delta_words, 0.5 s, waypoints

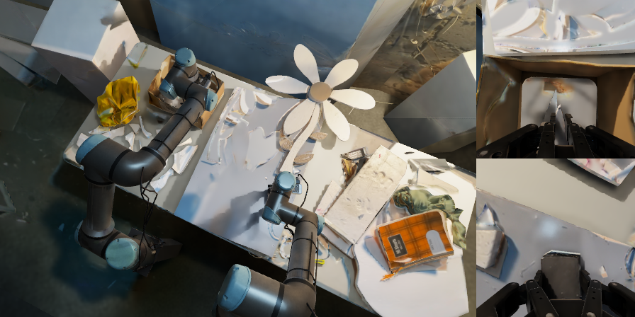R 182 1421 198, 0 100 -3, -5 -3 -100, 63. L -196 1349 672, 0 100 0, -45 0 -89, 17. Camera 1481, 1 97 25, 100 -1 0

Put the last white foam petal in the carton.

R down 2 tipaway 0 open 19 L left 2 down 38 tipaway 0 open 24
